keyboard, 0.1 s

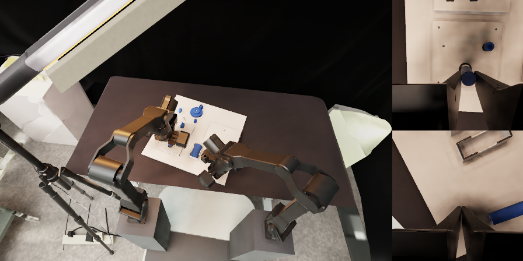R 101 828 355, -17 97 19, 73 0 68, 1. L -93 782 476, 8 97 23, 95 0 -32, 12. Camera 848, 2 83 56, 100 -3 0

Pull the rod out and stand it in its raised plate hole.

L> r1 x12
